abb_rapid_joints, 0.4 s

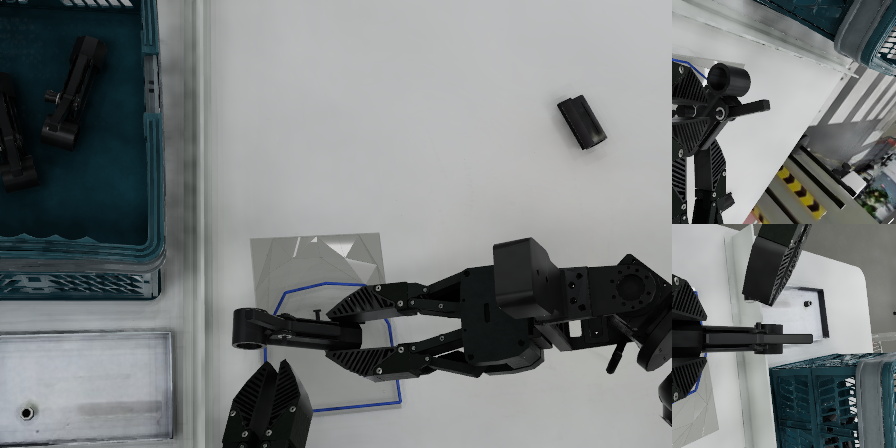R joints -32 -34 56 -83 -18 15 47, 405 -7 88, 2 78 -62, 99 -9 -8, 30. L joints 25 20 -28 -110 46 -4 14, 365 57 115, 86 -32 -39, -2 -80 60, 10. Camera 295 193 846, 26 -25 -93, -6 -97 24
T_ROB_R: MoveAbsJ [-31.8,-34.5,55.9,-83.4,-17.6,14.5,46.9], vmax, fine, tool0;
T_ROB_R: g_MoveTo 29.9;
T_ROB_L: MoveAbsJ [25.1,19.9,-27.9,-109.7,45.6,-3.8,13.5], vmax, fine, tool0;
T_ROB_L: g_MoveTo 10.0;

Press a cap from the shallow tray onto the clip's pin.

T_ROB_R: g_MoveTo 0.0;
T_ROB_L: MoveAbsJ [24.3,19.4,-27.7,-109.4,45.8,-3.7,13.7], vmax, fine, tool0;
T_ROB_L: g_MoveTo 0.0;
